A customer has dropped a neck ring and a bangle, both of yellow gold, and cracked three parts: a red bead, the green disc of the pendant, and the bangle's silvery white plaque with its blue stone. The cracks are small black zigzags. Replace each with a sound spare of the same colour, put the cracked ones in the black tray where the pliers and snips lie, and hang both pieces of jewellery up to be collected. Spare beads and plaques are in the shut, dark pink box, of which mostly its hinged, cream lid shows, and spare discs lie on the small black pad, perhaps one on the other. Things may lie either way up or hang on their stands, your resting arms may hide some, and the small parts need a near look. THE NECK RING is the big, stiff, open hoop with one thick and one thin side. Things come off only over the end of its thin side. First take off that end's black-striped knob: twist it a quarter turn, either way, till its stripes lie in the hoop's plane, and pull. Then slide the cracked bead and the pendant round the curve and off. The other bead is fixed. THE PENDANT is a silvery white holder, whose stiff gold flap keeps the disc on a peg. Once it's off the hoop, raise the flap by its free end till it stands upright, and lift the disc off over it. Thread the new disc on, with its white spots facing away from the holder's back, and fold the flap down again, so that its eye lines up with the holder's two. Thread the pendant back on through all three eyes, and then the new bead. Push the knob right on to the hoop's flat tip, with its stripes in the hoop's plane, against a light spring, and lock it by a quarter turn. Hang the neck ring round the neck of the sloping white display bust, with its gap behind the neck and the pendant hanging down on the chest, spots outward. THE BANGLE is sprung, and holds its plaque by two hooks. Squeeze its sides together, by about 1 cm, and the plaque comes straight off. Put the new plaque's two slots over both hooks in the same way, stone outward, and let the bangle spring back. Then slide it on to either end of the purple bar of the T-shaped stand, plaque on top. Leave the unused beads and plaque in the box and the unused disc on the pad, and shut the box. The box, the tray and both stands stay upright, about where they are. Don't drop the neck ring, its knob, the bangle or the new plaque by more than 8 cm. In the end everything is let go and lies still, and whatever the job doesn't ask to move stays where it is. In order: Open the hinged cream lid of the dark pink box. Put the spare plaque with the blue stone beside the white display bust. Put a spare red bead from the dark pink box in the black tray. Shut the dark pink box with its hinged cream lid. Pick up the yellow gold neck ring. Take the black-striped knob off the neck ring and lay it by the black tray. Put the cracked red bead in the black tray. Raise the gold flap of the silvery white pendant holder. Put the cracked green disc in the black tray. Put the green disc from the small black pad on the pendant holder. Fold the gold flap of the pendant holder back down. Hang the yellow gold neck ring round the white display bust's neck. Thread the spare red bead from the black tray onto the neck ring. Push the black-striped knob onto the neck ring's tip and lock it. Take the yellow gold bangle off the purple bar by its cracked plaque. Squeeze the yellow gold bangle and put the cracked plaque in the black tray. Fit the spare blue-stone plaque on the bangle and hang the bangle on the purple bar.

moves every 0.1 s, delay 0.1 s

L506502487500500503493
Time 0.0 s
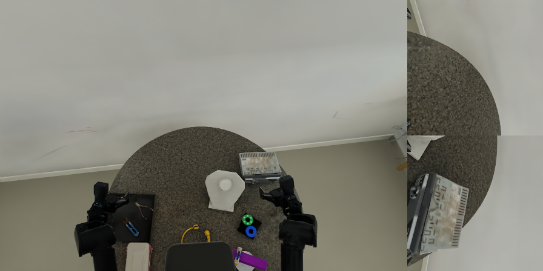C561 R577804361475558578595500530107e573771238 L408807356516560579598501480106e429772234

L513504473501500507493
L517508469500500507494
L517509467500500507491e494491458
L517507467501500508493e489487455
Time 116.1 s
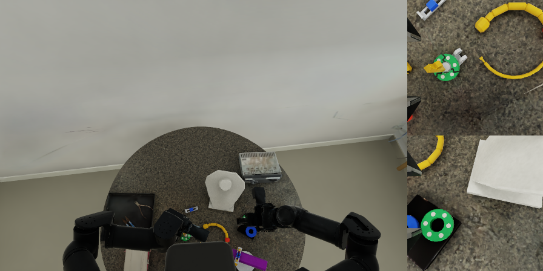C561 R549829322471595510596529505065e617725277 L477825313499600500456500410067e408744288

hold
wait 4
R502501499498505496500 L506513498
R504501500495510491500 L513527496
R501500499495508493500 L512526493500499500500
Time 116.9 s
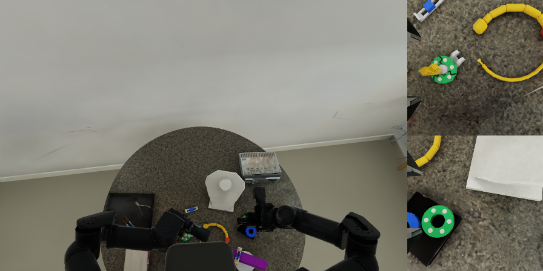C561 R550829322476597509597524499065e616725277 L479828313500600501456500410067e409746288

R502499500496509492500 L506526494
R507500501495512489500 L501529497
R504500499494513489500 L499527498
R504500500493513488500 L499522499
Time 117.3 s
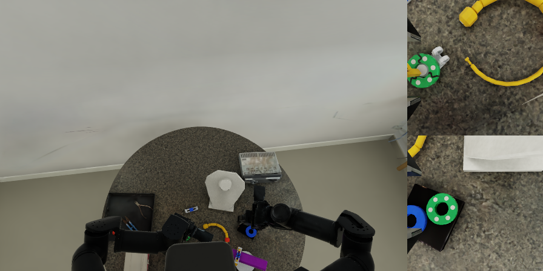C561 R553829322492600504598509482065e614727279 L482839312500600501457501410067e414751285

R501500500496508493500 L500514499
R498500501 L500508499
L501503499
L500501500
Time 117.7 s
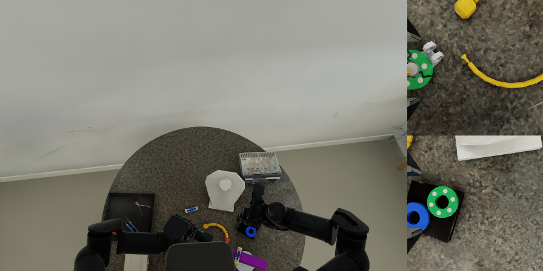C561 R553829322500600500596500473065e612729281 L482844312500600500457500410067e415753284

L500501500500500500460
L500501500500500500460
L500500500500500500460
L500500500500500500460
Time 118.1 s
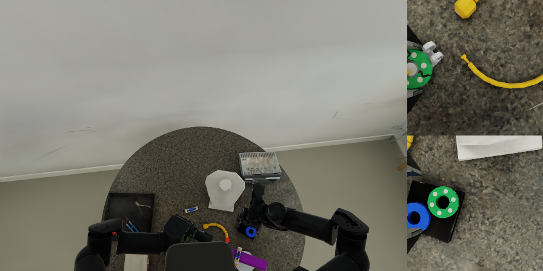C561 R553829322500600500596500473065e612729281 L482844312500600500457500410049e416753284

L500500500500500500460
L500500500500500500460
L500495500
L500490500
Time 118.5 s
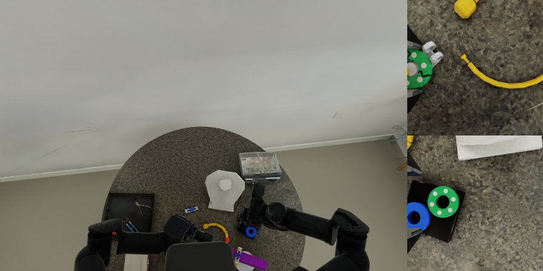C561 R553829322500600500596500473065e612729281 L482844312500600500457500410049e416753284

L500487501
L499487501
L499487501
L498487501
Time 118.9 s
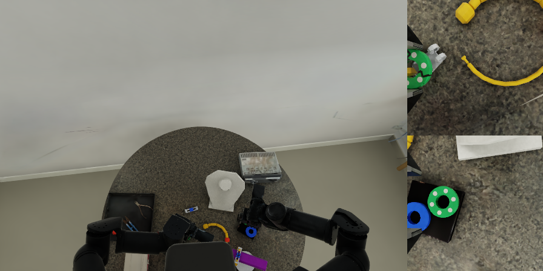C561 R553829322500600500596500472065e612729281 L482839311500600500457500410049e415751285

L498486502
L498486502
L499485502
L499485501
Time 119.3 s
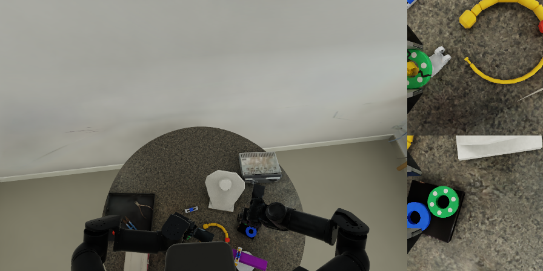C561 R553829322500600500596500472065e612729281 L482834311500600500457500410049e413749287

L498480501
L496475502
L483484505
L469496508501499500490
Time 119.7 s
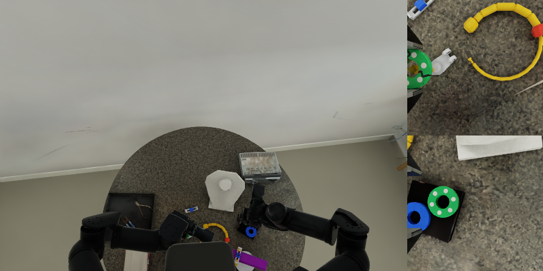C561 R553829322500600500596500472065e612729281 L481826311500600500457500410049e410746288

L465502508
L467502507500497500490
L465502506e474494482
L465502506
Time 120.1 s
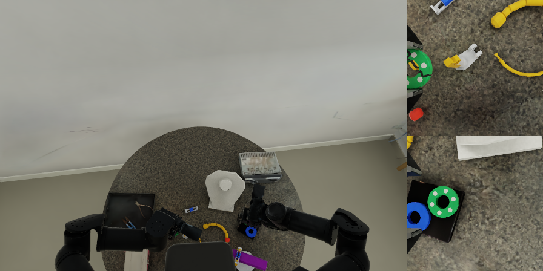C561 R553829322500600500596500472065e612729281 L468826314500600500458500409049e400742284

L464503506500497500490
L464503507
L464503507
L464503507500498501490
